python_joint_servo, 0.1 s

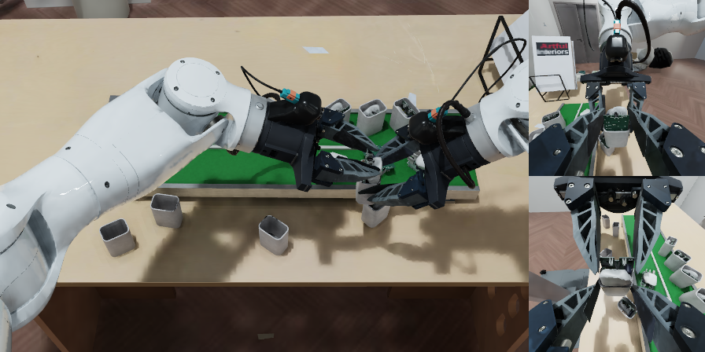R joints -32 -47 27 -64 25 8 71, 500 -120 140, 4 72 -69, 100 -6 -1, 42. L joints 25 -71 -11 -52 -51 -2 -58, 502 -107 187, -5 -93 -35, -100 5 1, 34. Camera 3 -3 869, 57 4 -82, 4 -100 -2
right.servo_j([-0.552, -0.822, 0.475, -1.119, 0.440, 0.139, 1.247])
right.gripper.move(0.042)
left.servo_j([0.437, -1.239, -0.189, -0.914, -0.892, -0.041, -1.005])
left.gripper.move(0.034)

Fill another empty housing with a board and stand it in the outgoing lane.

right.gripper.move(0.000)
left.servo_j([0.443, -1.248, -0.185, -0.897, -0.887, -0.053, -1.009])
left.gripper.move(0.000)
